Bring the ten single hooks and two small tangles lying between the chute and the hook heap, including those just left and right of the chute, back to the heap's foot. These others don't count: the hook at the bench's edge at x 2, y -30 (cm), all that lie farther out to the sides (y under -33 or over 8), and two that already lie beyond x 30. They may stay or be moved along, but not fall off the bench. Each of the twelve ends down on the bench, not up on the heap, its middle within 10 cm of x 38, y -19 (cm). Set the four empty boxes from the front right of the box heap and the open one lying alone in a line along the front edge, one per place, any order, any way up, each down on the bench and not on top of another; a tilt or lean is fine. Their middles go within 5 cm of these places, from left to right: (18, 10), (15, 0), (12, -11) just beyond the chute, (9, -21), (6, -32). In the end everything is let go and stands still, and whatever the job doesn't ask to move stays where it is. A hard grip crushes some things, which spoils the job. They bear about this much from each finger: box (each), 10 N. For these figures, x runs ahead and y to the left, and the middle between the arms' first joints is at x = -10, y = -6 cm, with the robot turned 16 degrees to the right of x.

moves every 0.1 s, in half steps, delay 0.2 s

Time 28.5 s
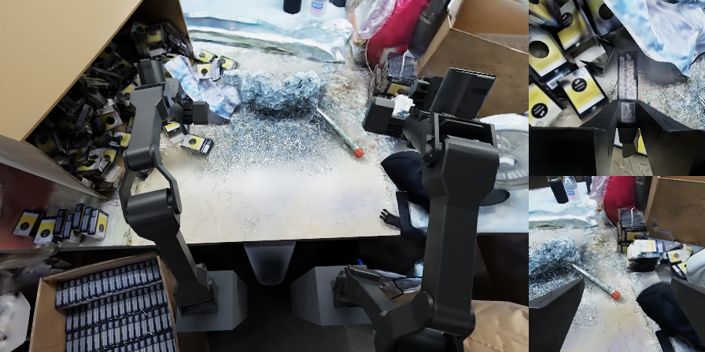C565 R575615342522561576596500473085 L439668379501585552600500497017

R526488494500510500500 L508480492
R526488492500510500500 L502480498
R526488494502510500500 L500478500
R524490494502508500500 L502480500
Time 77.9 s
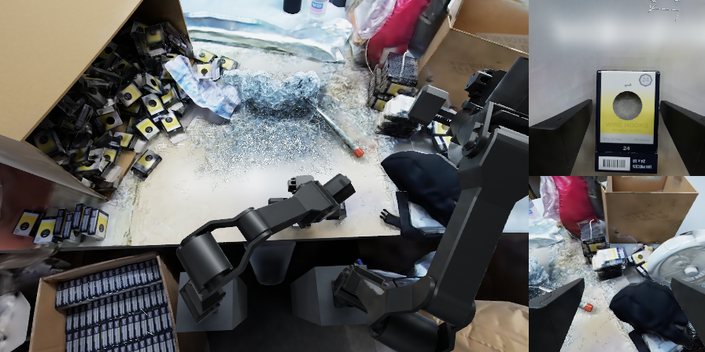C565 R594607337538559571588500453085 L525691315497594533600502505065

L500478498
L500454500
L500430500
L498422498
L500448502
L500484500
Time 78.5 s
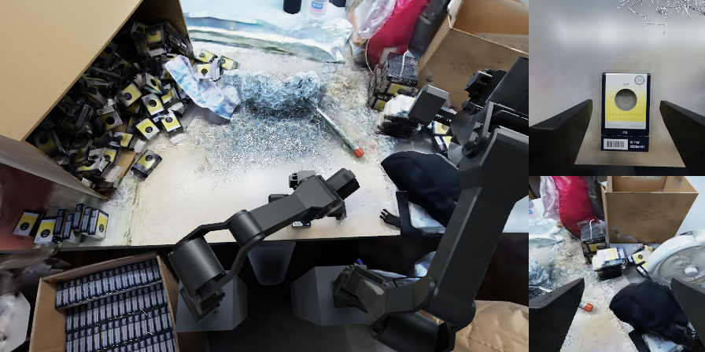C565 R594607337538559571588500453085 L525680315497594533600502505065

hold
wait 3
L498498510
L487500534502494500500
L471500569506488500500
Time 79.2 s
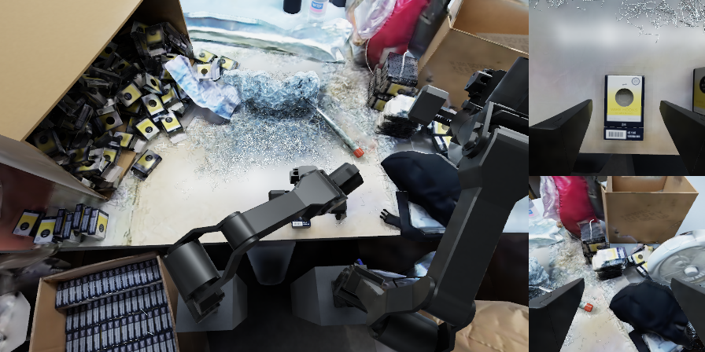C565 R594607337538559571588500453085 L525678315497594533600502505065

L452502599508484500500
L428502623508480502500
L401502640510476504500
L371502648512474506500
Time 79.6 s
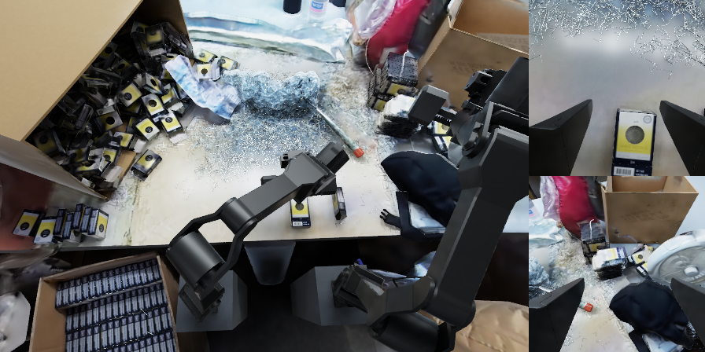C565 R594607337538559571588500453085 L518678330494593536599501513065

L343504647512472510500
L320504633510472512500
L300504616510470512500
L292506592508472514500
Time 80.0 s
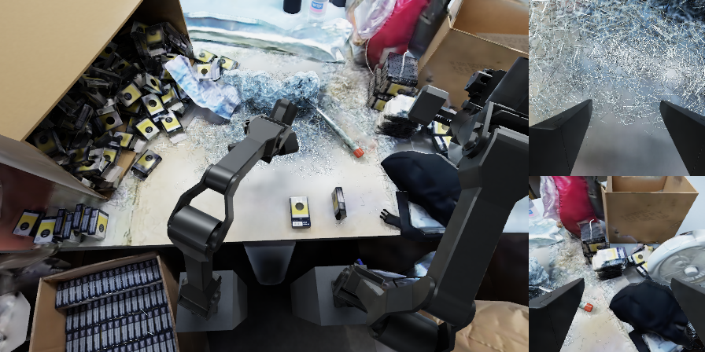C565 R594607337538559571588500453085 L491679358483590540595504531065

L293508566506472514500
L309506543504476512500
L336506525504480510500
L374504512502486510500
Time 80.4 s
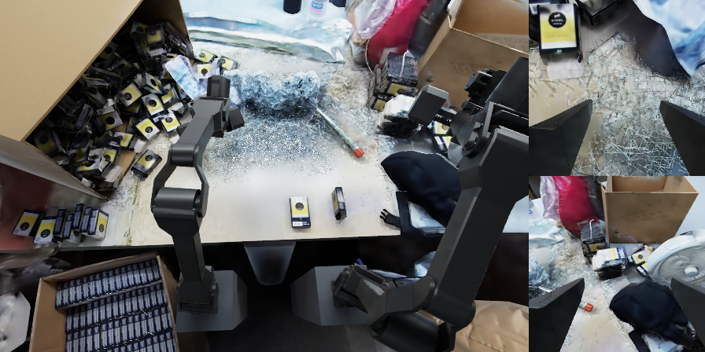C565 R594607337538559571588500453085 L445681376466585540585510552065

L426502503500492506500
L470500501
L496500500
L502500502
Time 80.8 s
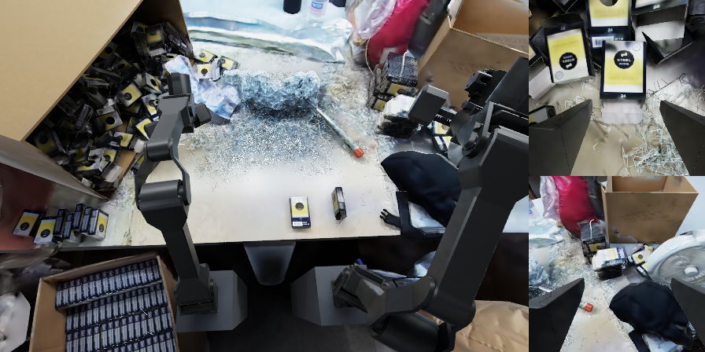C565 R594607337538559571588500453085 L429682377460583538581513557065

hold
hold
hold
hold
